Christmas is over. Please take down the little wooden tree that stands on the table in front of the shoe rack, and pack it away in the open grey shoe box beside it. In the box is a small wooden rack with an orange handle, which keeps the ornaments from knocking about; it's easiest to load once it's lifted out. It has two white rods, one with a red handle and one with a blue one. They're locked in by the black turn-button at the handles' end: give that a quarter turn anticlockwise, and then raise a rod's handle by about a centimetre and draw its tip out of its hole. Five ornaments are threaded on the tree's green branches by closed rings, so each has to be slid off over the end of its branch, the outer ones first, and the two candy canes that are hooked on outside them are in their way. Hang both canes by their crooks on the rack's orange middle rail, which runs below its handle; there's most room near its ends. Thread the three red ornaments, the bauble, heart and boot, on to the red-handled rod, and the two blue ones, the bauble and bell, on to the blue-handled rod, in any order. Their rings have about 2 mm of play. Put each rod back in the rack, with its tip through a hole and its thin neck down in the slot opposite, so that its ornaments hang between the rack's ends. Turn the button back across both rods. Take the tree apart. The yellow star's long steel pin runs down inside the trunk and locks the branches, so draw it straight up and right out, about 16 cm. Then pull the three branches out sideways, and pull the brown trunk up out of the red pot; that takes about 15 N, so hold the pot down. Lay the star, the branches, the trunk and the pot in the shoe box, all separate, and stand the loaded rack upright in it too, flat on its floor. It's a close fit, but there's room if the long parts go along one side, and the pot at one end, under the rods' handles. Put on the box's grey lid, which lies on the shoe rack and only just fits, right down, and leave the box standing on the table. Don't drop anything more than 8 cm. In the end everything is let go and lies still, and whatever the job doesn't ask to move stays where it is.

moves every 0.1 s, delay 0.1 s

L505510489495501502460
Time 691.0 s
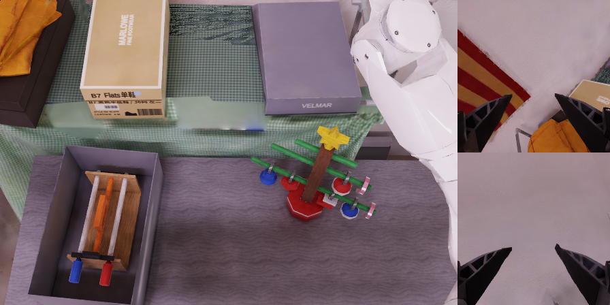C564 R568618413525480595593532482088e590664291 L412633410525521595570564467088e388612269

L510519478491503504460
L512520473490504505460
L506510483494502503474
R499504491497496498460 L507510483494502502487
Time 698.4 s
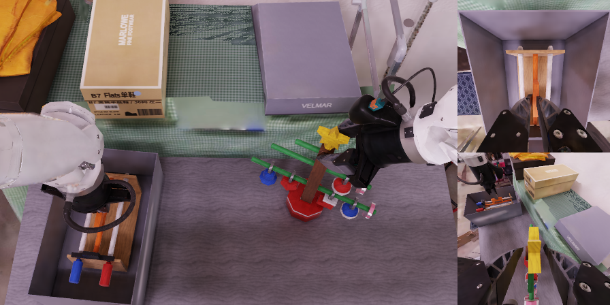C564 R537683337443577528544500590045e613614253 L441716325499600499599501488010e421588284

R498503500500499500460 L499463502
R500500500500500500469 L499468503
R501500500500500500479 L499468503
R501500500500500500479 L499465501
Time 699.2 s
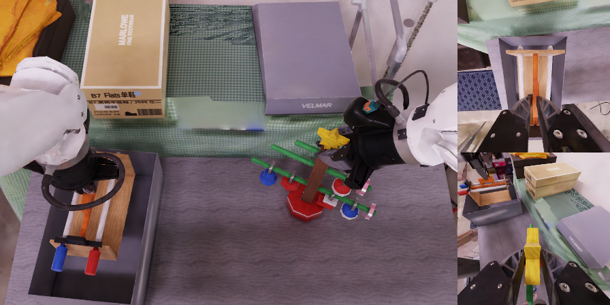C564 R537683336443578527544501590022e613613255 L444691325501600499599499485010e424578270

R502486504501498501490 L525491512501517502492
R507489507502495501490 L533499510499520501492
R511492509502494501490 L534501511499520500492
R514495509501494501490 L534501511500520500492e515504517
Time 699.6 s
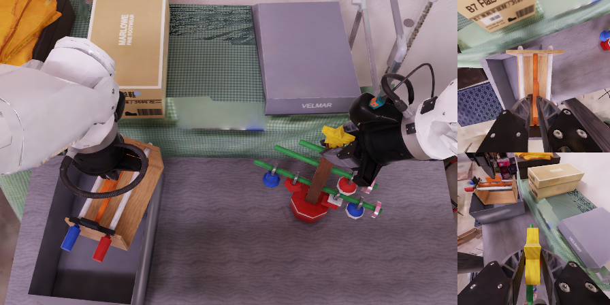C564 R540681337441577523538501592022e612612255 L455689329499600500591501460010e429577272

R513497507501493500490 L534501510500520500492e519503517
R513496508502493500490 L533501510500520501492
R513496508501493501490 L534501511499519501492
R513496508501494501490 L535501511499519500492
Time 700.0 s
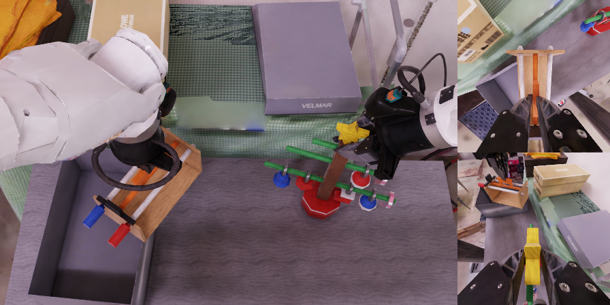C564 R545681338439577516528502596022e611611257 L469689333498600500577501436010e435580279

R513496508501494500490 L535501511500520500492e522505515
R513495508502493500490 L534502510500520500492e527503513
R512495508502493500490 L532501511500520501492
R512495509502493501490 L535501511500519500492
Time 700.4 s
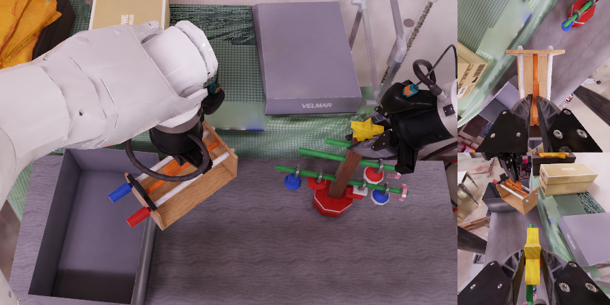C564 R551682339438578510518501598022e610610260 L482689337499600500555501417010e443582285

R512494508501493501490 L535501511500519500492e528507511
R513495508501493501490 L535501511500519500492e536504507
R512495508502493500490 L533501512501519501492
R512495509502493500490 L533502512501519501492
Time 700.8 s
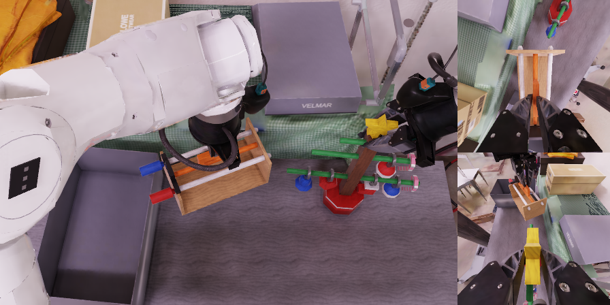C564 R557682340437577504508502600022e608610264 L496689340499600500531500405010e453585289

R512495509501493501490 L533503511500518500492e533510506
R512495509501494501490 L522515509500511500492e528511507
R511495508501494501490e491495513 L509527508501505501492
R511494508502493501490e490494513 L502535505
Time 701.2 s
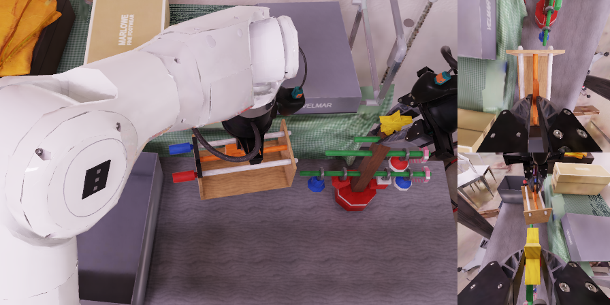C564 R562682342436577497497502600022e606610269 L505694344499600500514500401010e462590292

R512495508501493500490 L501536505
R508497506501497500490 L500522503
R505496506501497501490 L501520502
R505494506502495501490 L502521504
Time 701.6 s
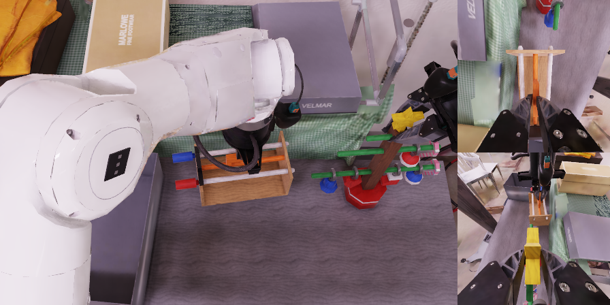C564 R566682343437577492490502599022e604609273 L505705345499600500513500401010e463596297

R506495507501496500490 L501523502
R502495506 L501514502
R498495505 L501511502
R497494504e494493502 L501511503
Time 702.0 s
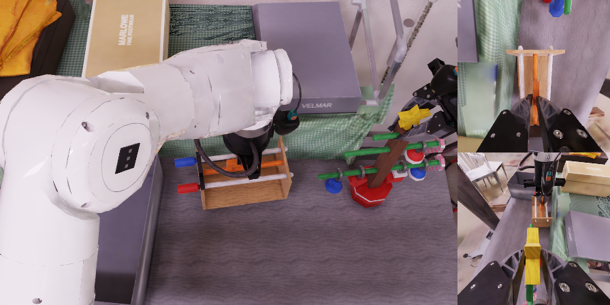C564 R569682344438578490487503599022e602610275 L505711346499600500513500401010e464599299

R497494503e494492502 L500511502
R499495503 L500509502
R499495503 L501508503
R498495503 L501508503
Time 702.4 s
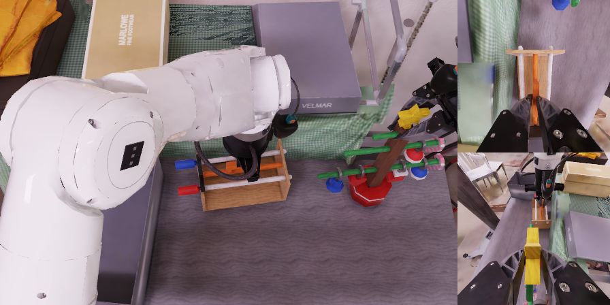C564 R568681344437577490486502599022e601609276 L505715346499600500513500401010e465601301

R499497502 L501508502
L501508502
L501505502
Re496495501 L501502502
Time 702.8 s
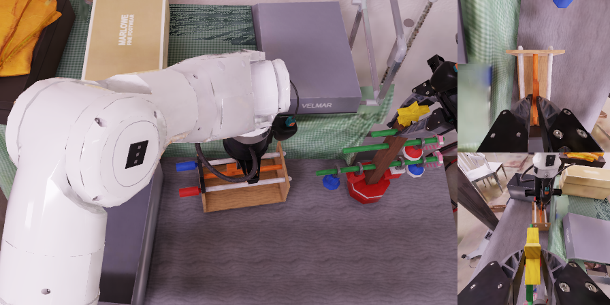C564 R568681344437577490486501599022e601608276 L505718346499600499513500401010e465603302

Re496495501
hold
hold
hold
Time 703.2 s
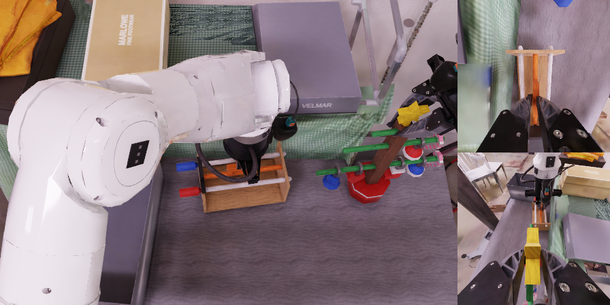C564 R568680344437577490486501599022e600607276 L505718346499600500513500401010e465603302

hold
hold
hold
hold
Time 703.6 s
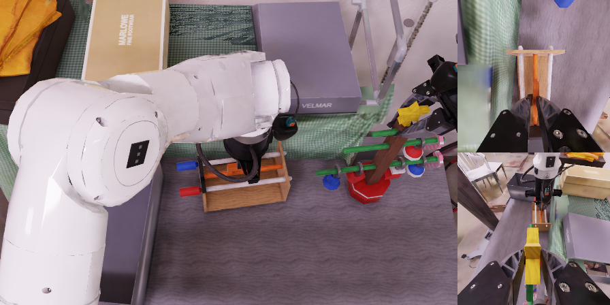C564 R568681344437577490486501599022e600607276 L506718347499600500513500401010e465604302

hold
R499503501500499500490 L498504500
R499506502 L496509500500498500492
R499509502500498500490 L497508499500498500536
R498509503 L498504498500499501536
